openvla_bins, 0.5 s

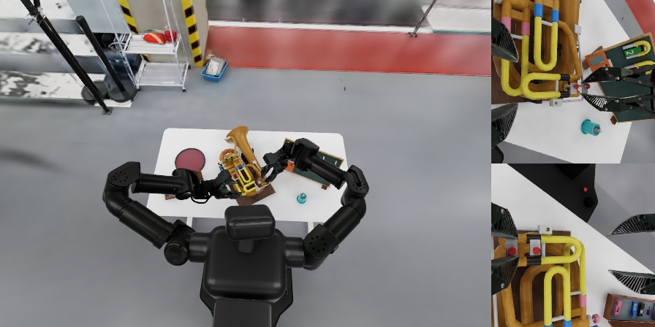R 99 82 1355, -46 61 64, -46 -78 42, 21. L -38 128 1315, 62 4 78, 47 77 -42, 55. Camera 1415, -1 -47 -88

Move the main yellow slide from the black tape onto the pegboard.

128 128 128 128 128 128 23 138 129 137 128 130 130 148
